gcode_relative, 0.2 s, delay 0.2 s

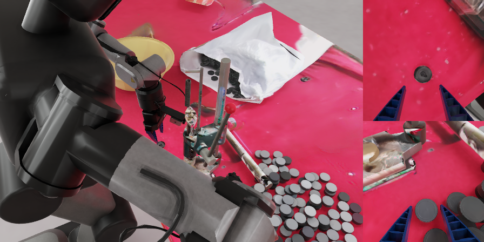R 351 -183 17, 30 67 -67, 91 -41 0, 43. L 262 147 55, 10 -10 -99, -71 -71 0, 49. Camera 5 -554 863, 32 63 -70, 89 -45 0

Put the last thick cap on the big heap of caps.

T1 G91 G1 X-1.6 Y0.2 Z11.3 A-0.1 B0.1 C0.0 S44.2
T2 G91 G1 X1.7 Y-2.7 Z-13.2 A0.0 B0.0 C0.0 S50.0
